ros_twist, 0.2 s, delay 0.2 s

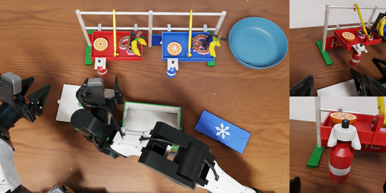R 367 175 86, 99 2 -17, 3 -100 8, 88. L 306 322 202, 83 -49 -28, -45 -87 18, 54. Camera 28 32 901, 33 1 -94, 1 -100 -1

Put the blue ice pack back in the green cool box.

right_twist: {linear: {x: -0.024, y: -0.099, z: 0.051}, angular: {x: -0.48, y: 0.28, z: 0.15}}
right_gripper: {position: 0.088}
left_twist: {linear: {x: -0.028, y: -0.067, z: -0.047}, angular: {x: 0.01, y: 0.34, z: -0.34}}
left_gripper: {position: 0.054}
